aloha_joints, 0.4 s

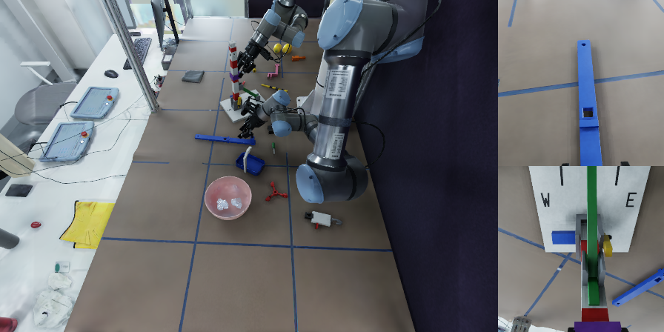R joints 25 -57 112 -74 79 223, 469 -31 239, 56 33 -76, -51 86 0, 43. L joints -20 -102 -107 -118 -67 -68, 447 241 75, 62 -6 -79, -11 -99 -2, 48. Camera 360 1117 1016, 3 -58 -82, -100 -4 -2
[-0.345, -1.774, -1.873, -2.056, -1.171, -1.187, 0.54, 0.428, -0.993, 1.950, -1.291, 1.375, 3.895, 0.49]

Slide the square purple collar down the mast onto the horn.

[-0.345, -1.774, -1.873, -2.056, -1.171, -1.187, 0.54, 0.416, -1.006, 1.906, -1.236, 1.364, 3.899, 0.04]
